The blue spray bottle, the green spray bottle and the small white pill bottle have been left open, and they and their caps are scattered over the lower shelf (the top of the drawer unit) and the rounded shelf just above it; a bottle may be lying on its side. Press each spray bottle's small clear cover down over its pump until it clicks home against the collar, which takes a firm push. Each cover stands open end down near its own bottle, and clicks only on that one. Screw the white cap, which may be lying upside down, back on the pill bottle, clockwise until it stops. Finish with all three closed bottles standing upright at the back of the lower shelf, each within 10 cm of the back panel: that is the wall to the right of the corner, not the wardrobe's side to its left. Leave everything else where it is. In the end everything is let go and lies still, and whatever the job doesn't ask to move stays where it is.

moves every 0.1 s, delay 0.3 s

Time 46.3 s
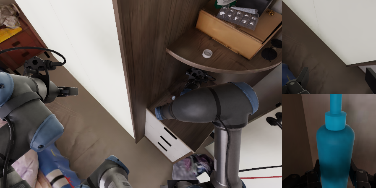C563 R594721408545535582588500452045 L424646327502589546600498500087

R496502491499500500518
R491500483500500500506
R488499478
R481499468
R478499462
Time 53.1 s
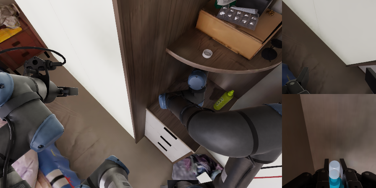C563 R594691409543542580588501452019 L424646327502589546600498500087

R500510500
R500509500
R500510499
R500508499
R500507499
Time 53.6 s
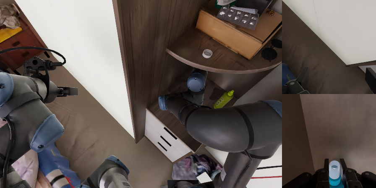C563 R594695409543542580588501452019 L424646327502589546600498500087

R499502499
R499498499
R499496499
R500494500
R500496500
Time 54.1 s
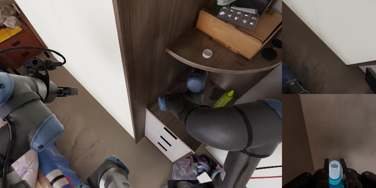C563 R594695409543542580588501452018 L424646327502589546600498500087

R500498500
hold
hold
R500503500
R500506500
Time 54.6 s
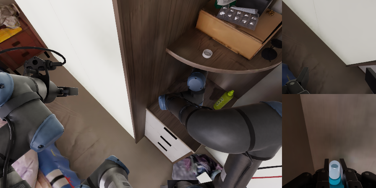C563 R594694409543542580588500452018 L424646327502589546600498500087

R500507500500500500540
R499505499500500500540
R497503495500500500540
R495503491500500500535
R491501483500500500523
R488500477500500500511
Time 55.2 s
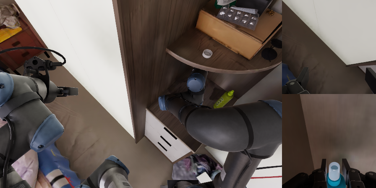C563 R594695409543542580588501452027 L424646327502589546600498500087

R483501467
R481503461
R486510451498496501500
R492518444497492502500
R503529440497487503493
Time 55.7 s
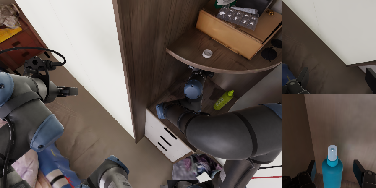C563 R589696398543542580588501452062 L424646327502589546600498500087

R511535440497485504493
R518541442497483504489
R519543443497483503500
R520544444498483501492
R520544444499483500500
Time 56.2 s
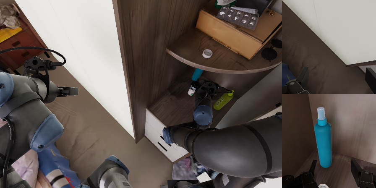C563 R589707373527546584595503468055 L424646327502589546600498500087

R517541446499486499493
R515538447499488498500
R510530455498492498494
R508526462498493498500
R504518473499495498500
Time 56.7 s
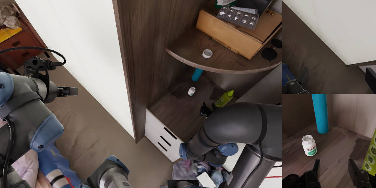C563 R597724349506548587600504491047 L424646327502589546600498500087

R504514480499496498500
R502507490
R501504495
R500502499
hold
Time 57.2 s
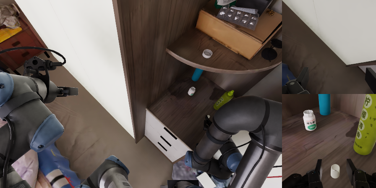C563 R600735333498550587600500502041 L424646327502589546600498500087

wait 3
R500509505500500501495
R501517510500500501495
R501521513500500500493
R500518511
R499512508
R499508505
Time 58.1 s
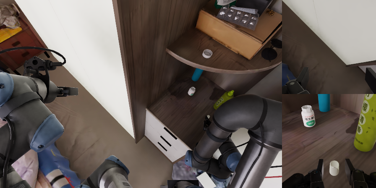C563 R601739334498550587600501502036 L424646327502589546600498500087

R500504503500500500466
R500502501500500500466
R500500500500500500466
R500500499500500500481
R500500499500500500482
